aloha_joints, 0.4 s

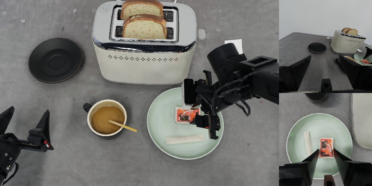R joints 22 99 56 -35 -21 -64, 279 -123 30, 2 40 -92, 100 -3 1, 44. L joints 0 1 0 -10 14 -9, 232 259 134, 95 -22 -21, -18 -96 19, 88. Camera -4 1 703, 45 2 -89, 2 -100 -1
[-0.002, 0.013, 0.005, -0.179, 0.244, -0.165, 1.00, 0.376, 1.732, 0.980, -0.613, -0.358, -1.120, 0.50]

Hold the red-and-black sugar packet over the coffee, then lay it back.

[-0.002, 0.013, 0.005, -0.179, 0.244, -0.165, 1.00, 0.385, 1.768, 0.973, -0.565, -0.380, -1.106, 0.00]
